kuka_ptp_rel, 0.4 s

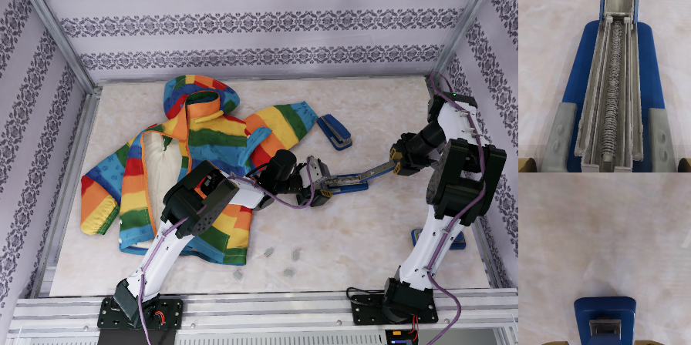R joints -18 118 96 -76 -20 65, 359 -361 74, -4 36 -93, -100 -9 1, 25. L joints -45 137 77 34 31 14, 340 -177 11, 16 -91 -38, -98 -18 1, 59. Camera -150 8 953, 49 1 -87, -2 -100 -1

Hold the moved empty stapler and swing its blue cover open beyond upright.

R: PTP_REL {A1 -0.31, A2 0.51, A3 -0.66, A4 1.16, A5 0.54, A6 -0.42}
R: GRIP(20.9)
L: PTP_REL {A1 -0.06, A2 -0.09, A3 -0.20, A4 0.13, A5 -0.06, A6 -0.03}
L: GRIP(45.4)
